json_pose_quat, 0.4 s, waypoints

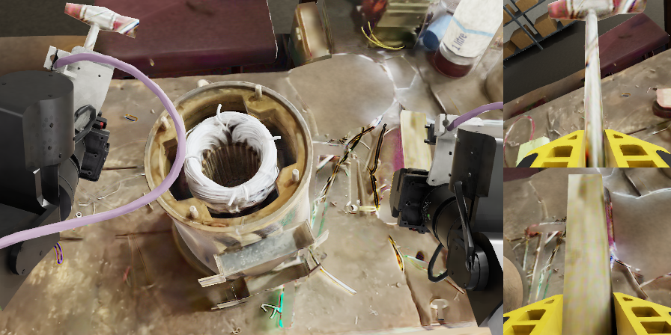R 315 -259 205, 73 -12 -67, -14 -99 1, 33. L 382 170 273, 91 10 -40, -7 -91 -40, 13. Camera 1 0 720, 55 -7 -83, -4 -100 6
{"right": {"position": [0.315, -0.259, 0.205], "rotation": [0.035, 0.912, -0.063, 0.404], "gripper": 0.033}, "left": {"position": [0.382, 0.170, 0.273], "rotation": [0.152, -0.824, 0.143, -0.527], "gripper": 0.013}}

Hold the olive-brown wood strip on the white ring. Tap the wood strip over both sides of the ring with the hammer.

{"right": {"position": [0.330, -0.291, 0.122], "rotation": [0.112, 0.843, -0.283, 0.444], "gripper": 0.000}, "left": {"position": [0.389, 0.193, 0.139], "rotation": [0.048, -0.896, -0.052, -0.439], "gripper": 0.000}}
